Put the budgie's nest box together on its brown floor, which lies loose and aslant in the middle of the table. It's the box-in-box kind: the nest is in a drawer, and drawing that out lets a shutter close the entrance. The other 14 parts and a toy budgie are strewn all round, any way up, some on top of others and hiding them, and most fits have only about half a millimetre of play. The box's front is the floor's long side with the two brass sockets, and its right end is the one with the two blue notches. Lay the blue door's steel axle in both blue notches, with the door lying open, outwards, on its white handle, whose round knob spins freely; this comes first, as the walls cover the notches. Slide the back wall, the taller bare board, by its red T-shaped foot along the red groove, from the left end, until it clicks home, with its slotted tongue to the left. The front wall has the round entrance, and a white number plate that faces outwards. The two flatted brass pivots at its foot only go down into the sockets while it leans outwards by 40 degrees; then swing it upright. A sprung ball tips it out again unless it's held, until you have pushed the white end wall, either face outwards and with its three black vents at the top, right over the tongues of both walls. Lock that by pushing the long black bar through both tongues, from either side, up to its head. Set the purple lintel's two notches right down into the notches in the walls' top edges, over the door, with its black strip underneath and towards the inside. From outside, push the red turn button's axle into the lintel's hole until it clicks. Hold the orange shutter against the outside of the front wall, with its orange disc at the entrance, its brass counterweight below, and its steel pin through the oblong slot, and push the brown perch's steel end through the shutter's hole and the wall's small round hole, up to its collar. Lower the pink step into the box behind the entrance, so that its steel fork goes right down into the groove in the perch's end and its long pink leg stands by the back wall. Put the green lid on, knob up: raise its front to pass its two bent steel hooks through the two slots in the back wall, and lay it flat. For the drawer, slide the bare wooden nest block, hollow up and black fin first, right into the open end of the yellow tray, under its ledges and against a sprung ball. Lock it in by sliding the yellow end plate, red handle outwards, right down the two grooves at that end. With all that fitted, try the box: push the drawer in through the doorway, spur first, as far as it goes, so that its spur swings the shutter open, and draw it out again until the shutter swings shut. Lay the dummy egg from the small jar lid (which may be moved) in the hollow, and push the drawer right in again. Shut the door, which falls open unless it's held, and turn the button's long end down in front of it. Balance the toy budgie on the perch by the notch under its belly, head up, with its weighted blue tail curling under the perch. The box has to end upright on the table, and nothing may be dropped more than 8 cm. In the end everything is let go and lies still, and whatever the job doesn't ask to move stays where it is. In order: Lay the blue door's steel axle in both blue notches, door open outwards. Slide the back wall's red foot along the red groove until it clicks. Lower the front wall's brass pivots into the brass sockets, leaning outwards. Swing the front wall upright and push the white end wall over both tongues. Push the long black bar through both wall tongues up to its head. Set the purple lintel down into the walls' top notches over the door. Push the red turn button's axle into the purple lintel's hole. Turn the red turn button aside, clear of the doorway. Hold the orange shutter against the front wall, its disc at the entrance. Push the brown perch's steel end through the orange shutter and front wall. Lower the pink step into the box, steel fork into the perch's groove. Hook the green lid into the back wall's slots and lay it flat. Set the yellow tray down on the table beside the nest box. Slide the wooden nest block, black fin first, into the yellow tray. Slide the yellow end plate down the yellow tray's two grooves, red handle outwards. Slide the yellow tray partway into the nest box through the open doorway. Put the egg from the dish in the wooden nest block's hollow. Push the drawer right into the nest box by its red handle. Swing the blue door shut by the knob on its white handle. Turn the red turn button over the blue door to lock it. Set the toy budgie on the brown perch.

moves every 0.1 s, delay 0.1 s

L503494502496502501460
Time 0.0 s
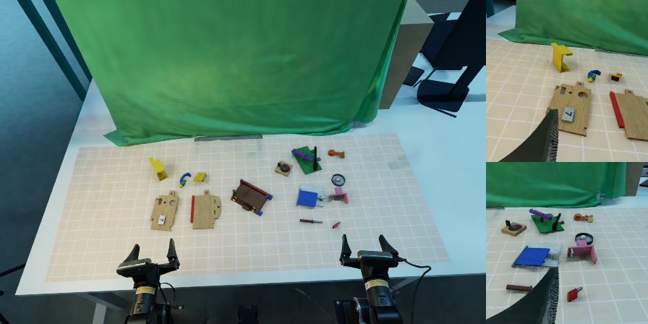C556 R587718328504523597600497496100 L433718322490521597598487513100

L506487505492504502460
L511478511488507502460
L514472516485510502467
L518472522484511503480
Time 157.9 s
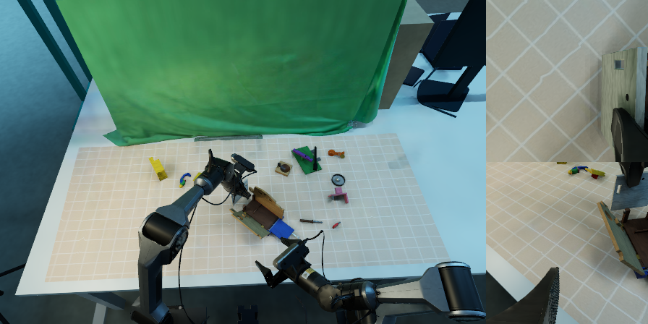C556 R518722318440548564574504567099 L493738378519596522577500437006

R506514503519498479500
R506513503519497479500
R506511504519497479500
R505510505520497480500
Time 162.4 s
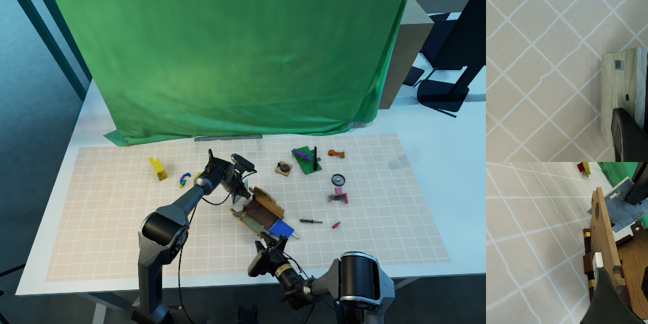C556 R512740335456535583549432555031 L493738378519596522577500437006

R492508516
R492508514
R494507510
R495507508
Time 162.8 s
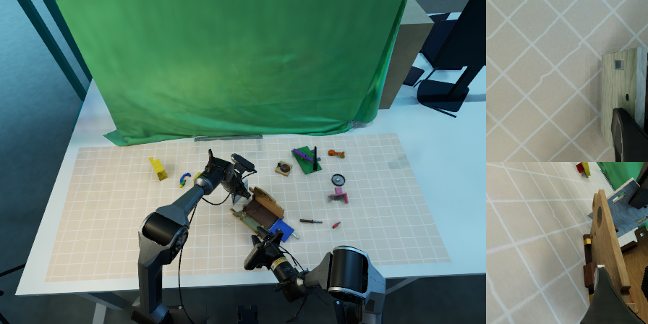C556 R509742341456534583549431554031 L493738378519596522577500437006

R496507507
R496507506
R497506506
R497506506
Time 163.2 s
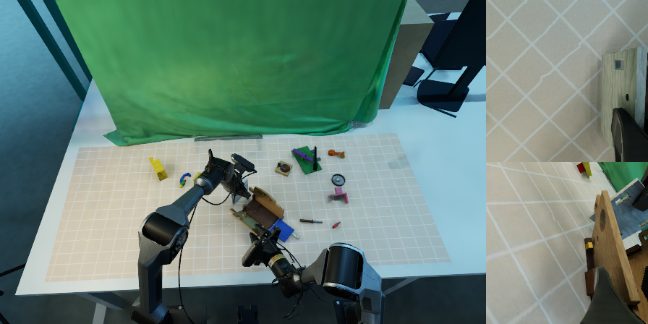C556 R507743343456534583549431554031 L493738378519596522577500437006

R497507506
R497506504
R498505502
R500504501
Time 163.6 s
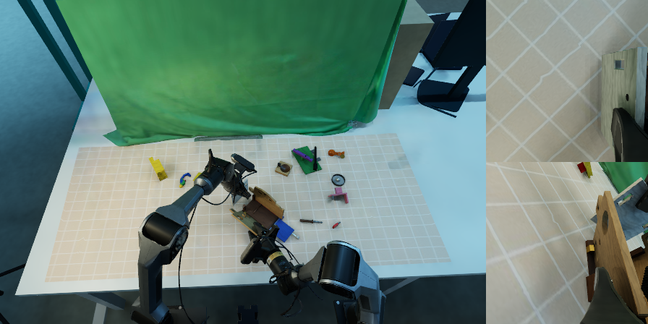C556 R506744345456534583549432554031 L493738378519596522577500437006

R500504500
R500504499
R500504499
R500503499
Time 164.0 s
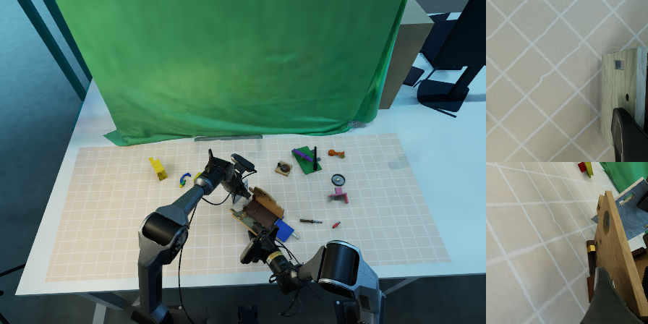C556 R506745345456535583549432555031 L493738378519596522577500437006

hold
hold
hold
hold
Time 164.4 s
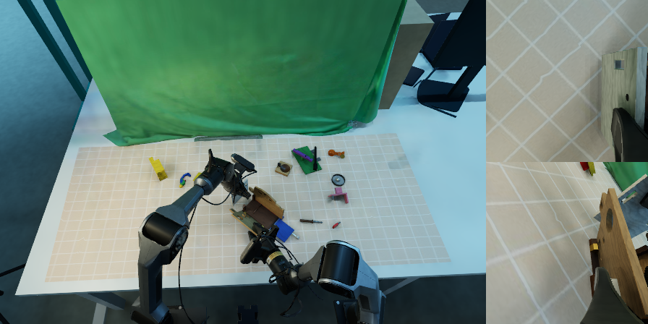C556 R506745345456536582549433556031 L493738378519596522577500437006

R500500500500501500470
R500500500500501500470
R501500500500500500484
R501500500500500500495
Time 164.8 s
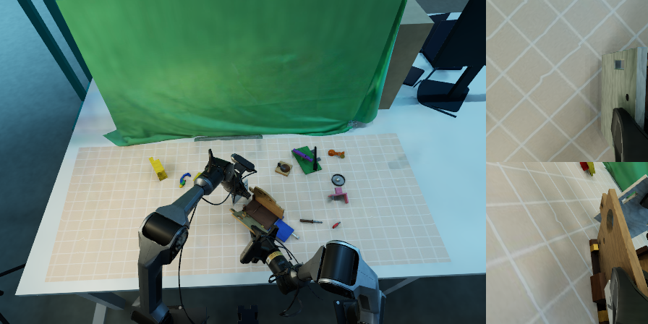C556 R506745345456536582549433556006 L493738378519596522577500437006

R501500500500500500495
R501500500500500500495
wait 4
R501499501498500502495
R502499503496500504495
R503498505492500507495
R505497506489500509495
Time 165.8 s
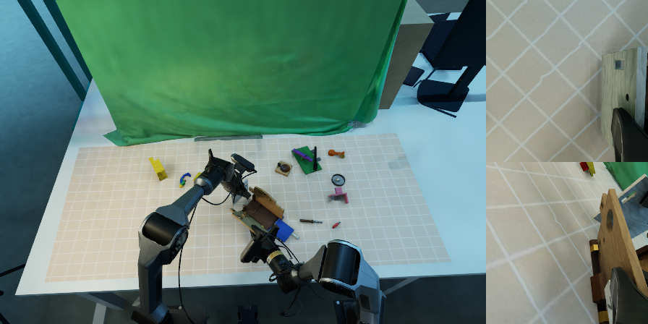C556 R506745345455537581551436557006 L493738378519596522577500437006

R507496508486500512495
R508496508484500514495
R509497509483500515495
R509498509482500516495
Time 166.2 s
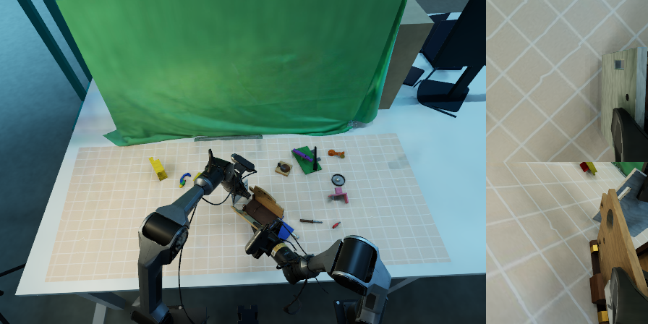C556 R507744347450542576557450565006 L493738378519596522577500437006

R509500509483500516495
R508501508484500514495
R506503506489500509495
R506504505489500508495
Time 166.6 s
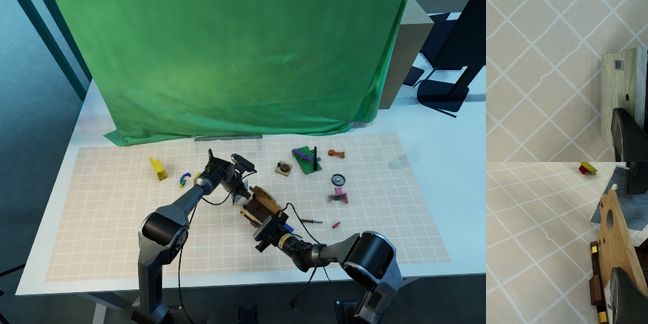C556 R510742350441546567564475573006 L493738378519596522577500437006

R506504505489500508495
R506504505487501509495
R506506504487502509495
R505506503488503507495
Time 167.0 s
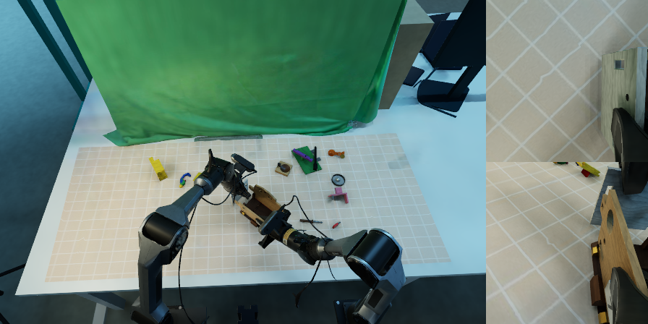C556 R511741352437546562563485576006 L493738378519596522577500437006

R504506502489502506495
R503505501492502504495
R501505499495500501495
R500505498
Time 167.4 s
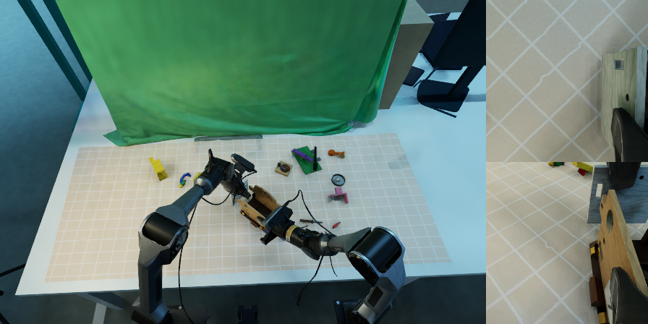C556 R512741353434547559566498575006 L493738378519596522577500437006

R500505498
R500505498
R500505498
R500505498
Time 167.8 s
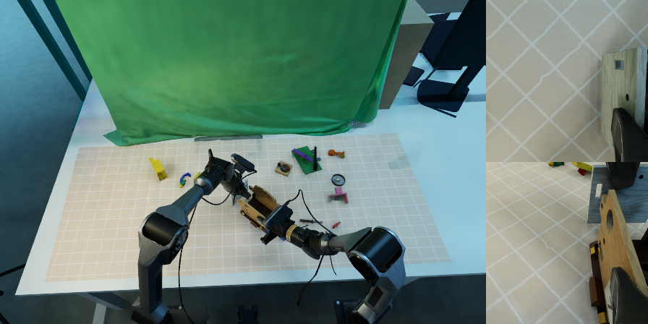C556 R512741353434547559566499575006 L493738378519596522577500437006

R500505498
R500505499
R501504499
R501504499
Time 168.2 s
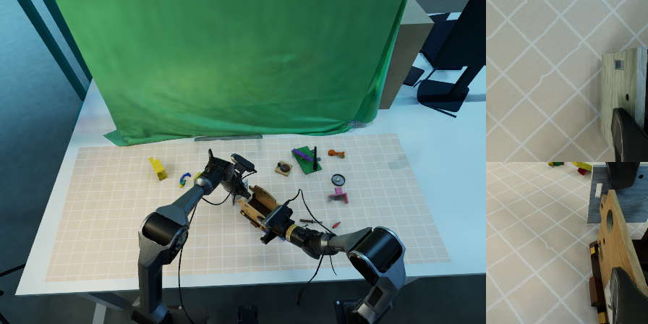C556 R512741353434548558566499575006 L493738378519596522577500437006

R501504499
R501504499
R501504499 L502502500500500501495
R501504499 L505503500499500502495
R501504499 L506504500
R501504499 L505507498
R501504499 L503509497
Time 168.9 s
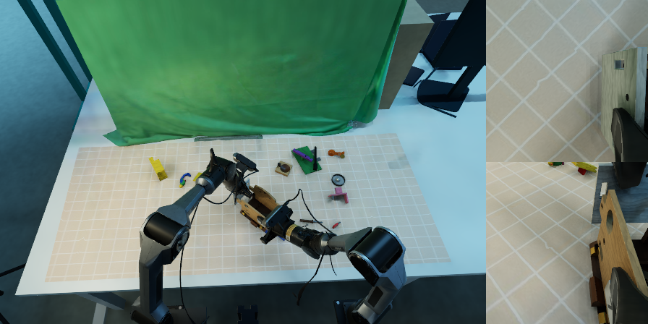C556 R512741353434548558566499575006 L495738378519596522577500436006

R501504499 L502508497
R501504499 L501507498
R501504499 L499507499
R501504499 L499507499
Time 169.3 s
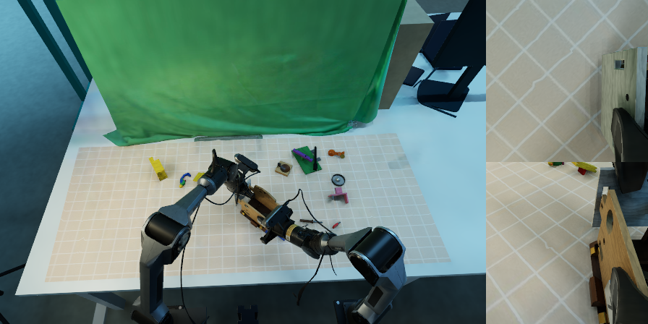C556 R512741353434548558566499575006 L496738378519596522577500436006

R501504499 L499507499
R501504499 L499507499
R501504499 L499506499
R501504499 L499504500
R501503499 L500503500
R501503499
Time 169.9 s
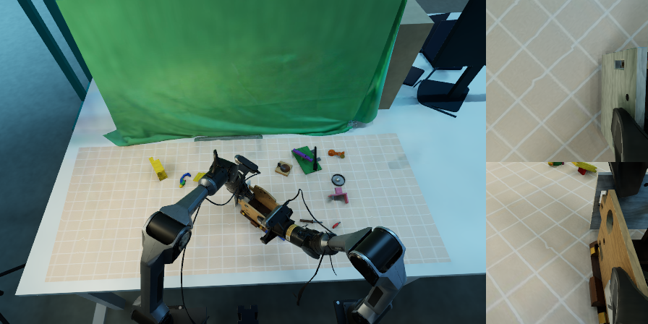C556 R512741353434548558566499575006 L495740377517596521577500436006

R501504499
R501503499
R501503499
R501504499 L500499499
R501503499 L501499498
R501503499 L502499497
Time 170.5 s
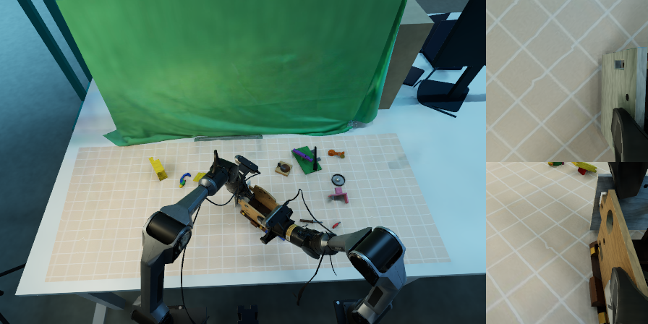C556 R512741353434548558566499575006 L495740377517596521577500436006

R501503499 L503498497
R500502499 L504498497
R501502499 L504498497
R501502499 L504498497
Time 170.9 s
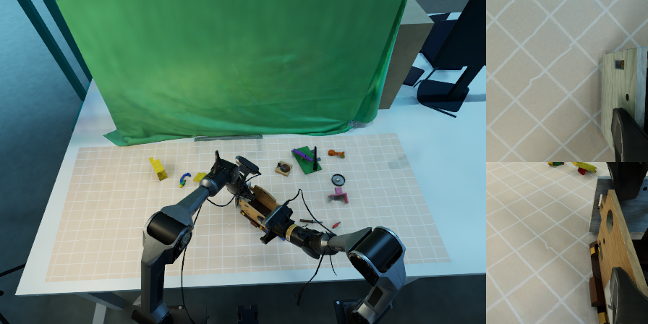C556 R512741353434548558566499575006 L496740377517596521577501436006

R500502499 L504498497
R500502499 L503498497
R500502499 L503498497
R500502499 L503498497
R500502499 L502498498
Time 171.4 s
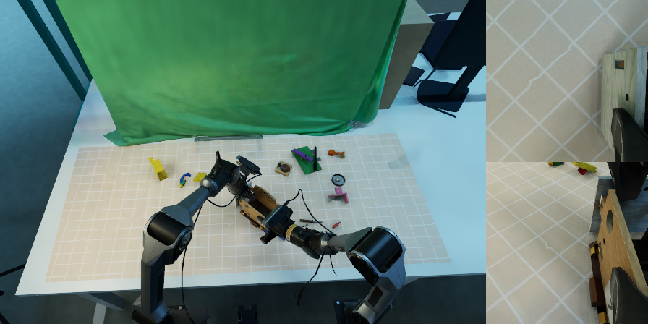C556 R512741353434548558566499575006 L496740377517596522577501436006

R500502499 L501498498
R500502499
R500502499
R500502499
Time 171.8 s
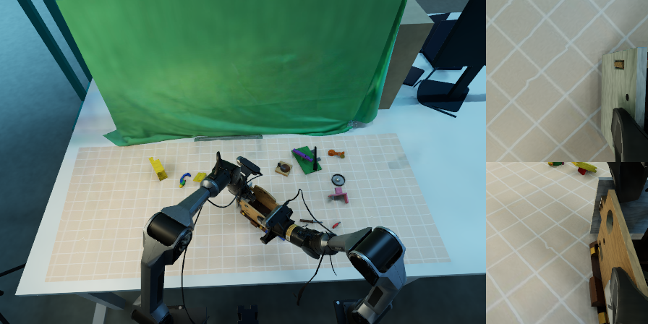C556 R512741353434548558566499575006 L497740376517596522577501436006

R500502499
hold
R501502499
R501502499 L502500498
R500502499 L504500496
R501502499 L504500496
R501502499 L505501496
L505501495
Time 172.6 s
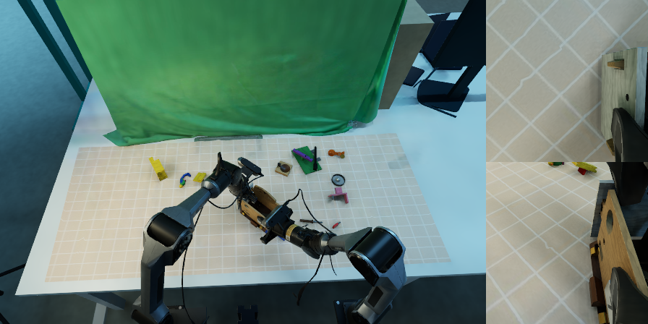C556 R512741353434548558566499575006 L498740375517596521577500436006

L504501497
L504501497
L505502496501499501495
L504502497
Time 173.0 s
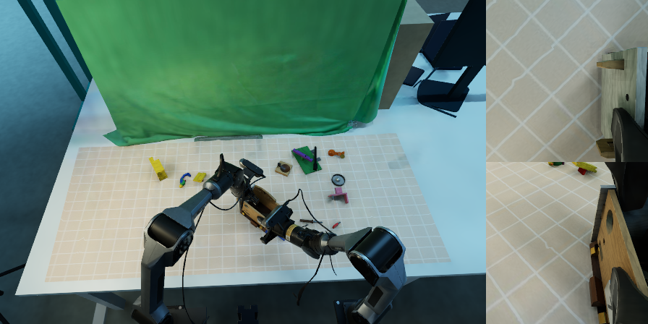C556 R512741353434548558566499575006 L500740373518596521578500437006

L502501499
L502501499
R501502499 L502501499
R500502499 L502502499
